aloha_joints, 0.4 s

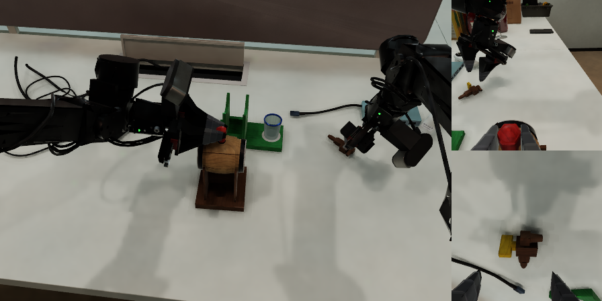R joints 3 136 122 -54 -9 132, 551 -253 60, 35 16 -93, -76 63 -18, 54. L joints -17 120 82 11 70 27, 427 8 160, 1 -99 -15, -100 -1 -1, 17. Camera -37 -53 611, 68 7 -73, 11 -99 0
[-0.302, 2.095, 1.426, 0.194, 1.229, 0.475, 0.19, 0.061, 2.365, 2.133, -0.946, -0.149, 2.308, 0.61]

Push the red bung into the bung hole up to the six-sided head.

[-0.300, 2.120, 1.420, 0.204, 1.212, 0.487, 0.03, 0.060, 2.365, 2.133, -0.946, -0.149, 2.308, 0.60]
